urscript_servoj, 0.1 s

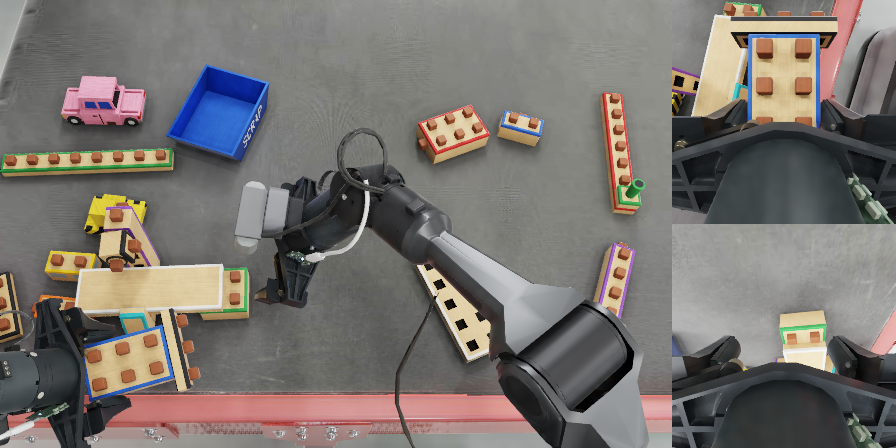R joints 33 111 -88 26 51 -62, 342 40 87, 8 50 -86, -99 13 -2, 85. L joints 15 58 -37 -31 63 -78, 197 228 101, 31 -40 -86, -94 -25 -22, 63. Camera -6 -4 840, 46 -5 -88, -4 -100 3
servoj([0.5725, 1.9445, -1.5412, 0.4525, 0.8869, -1.0792]) # right
rq_move(4) # right
servoj([0.2618, 1.0114, -0.6434, -0.5347, 1.0946, -1.3683]) # left
rq_move(67) # left

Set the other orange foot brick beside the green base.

servoj([0.6084, 1.9419, -1.5812, 0.5173, 0.9637, -1.1309]) # right
rq_move(0) # right
rq_move(189) # left
